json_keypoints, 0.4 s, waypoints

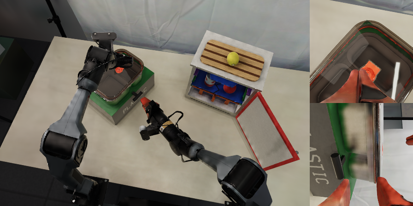R 340 134 177, 67 71 -20, 14 14 98, 32. L 456 279 269, 55 10 -83, 18 -98 0, 0. Camera -19 33 970, 42 7 -90, 17 -99 0
{"right": {"points": [258.9, 49.2, 201.8, 335.9, 130.7, 151.7, 343.4, 138.2, 202.9]}, "left": {"points": [389.5, 267.1, 368.7, 457.6, 269.3, 269.5, 454.0, 288.9, 269.4]}}

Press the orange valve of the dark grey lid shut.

{"right": {"points": [251.1, 61.8, 203.2, 329.6, 144.2, 157.1, 335.4, 150.8, 208.6]}, "left": {"points": [389.5, 267.1, 368.9, 457.6, 269.3, 269.6, 453.9, 288.9, 269.5]}}
